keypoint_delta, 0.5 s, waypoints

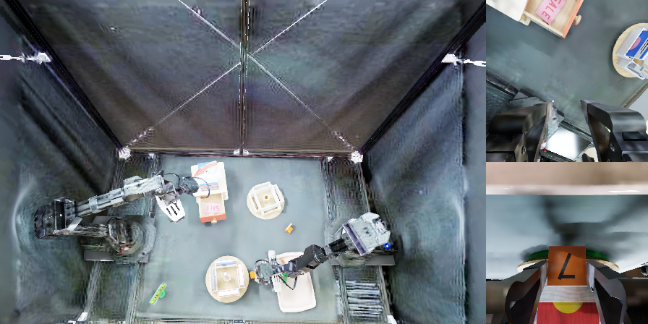R 80 1217 88, -76 65 -9, 12 0 -99, 37. L -233 996 272, 4 99 -15, 60 -14 -79, 33. Camera 1256, 2 90 44, 100 -2 0

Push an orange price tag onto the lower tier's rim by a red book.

R500499499503499463494498537 L500475553549495532554494546
